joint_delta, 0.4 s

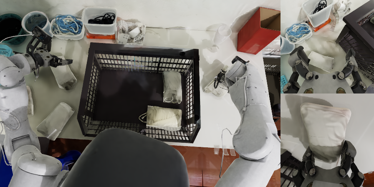R joints -158 71 115 -46 69 24 44, 616 -341 33, 26 -10 -96, -37 -93 0, 91. L joints 77 -50 -124 -106 24 -29 -80, 459 447 211, 76 -30 -58, -37 -93 0, 120. Camera 170 -13 923, 28 9 -96, 30 -95 0

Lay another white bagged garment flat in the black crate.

R571495492463491516540459
